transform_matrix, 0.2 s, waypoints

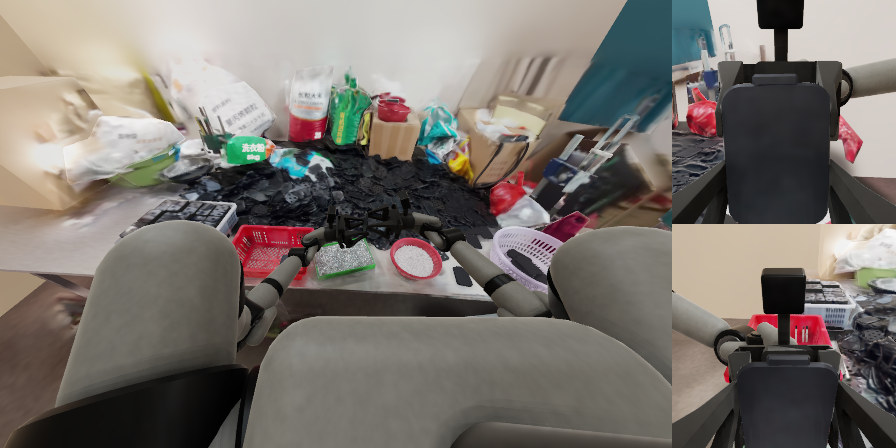R 494 -47 250, 2 100 0, 100 -2 0, 54. L 493 -35 218, -1 -96 27, -100 1 0, 54. Base. Camera 64 58 677, 70 0 -72, 0 -100 0
right matrix: 0.000 1.000 0.018 0.494 0.000 -0.018 1.000 -0.047 1.000 0.000 0.000 0.250; gripper: 0.054
left matrix: -0.002 -1.000 -0.007 0.493 0.273 0.006 -0.962 -0.035 0.962 -0.004 0.273 0.218; gripper: 0.054
base: 0.000 0.000 0.000

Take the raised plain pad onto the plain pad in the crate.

right matrix: 0.006 1.000 0.018 0.493 -0.001 -0.018 1.000 -0.046 1.000 -0.006 0.001 0.250; gripper: 0.063
left matrix: -0.002 -1.000 -0.004 0.493 0.272 0.003 -0.962 -0.040 0.962 -0.003 0.272 0.220; gripper: 0.045
